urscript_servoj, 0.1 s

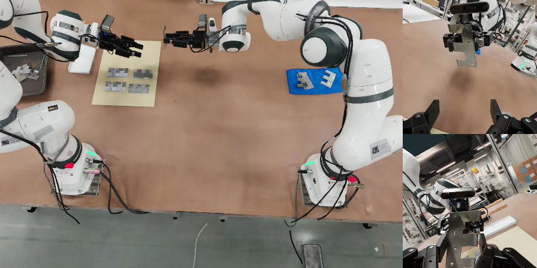R joints 26 51 22 -87 112 127 -122, 503 172 212, -1 100 0, 88 1 -47, 51. L joints 25 20 -27 -134 -73 113 124, 463 286 168, -5 -95 -32, -91 -9 41, 76. Camera -285 1 1067, 37 0 -93, 4 -100 2
servoj([0.4502, 0.8891, 0.3821, -1.5117, 1.9541, 2.2173, -2.1348]) # right
rq_move(108) # right
servoj([0.4408, 0.3481, -0.4681, -2.3368, -1.2821, 1.9715, 2.1656]) # left
rq_move(37) # left

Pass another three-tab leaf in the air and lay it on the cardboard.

servoj([0.4555, 0.8929, 0.3821, -1.4993, 1.9447, 2.2247, -2.1015]) # right
rq_move(164) # right
servoj([0.4522, 0.5539, -0.5030, -2.2382, -1.4118, 1.8449, 2.2440]) # left
rq_move(38) # left
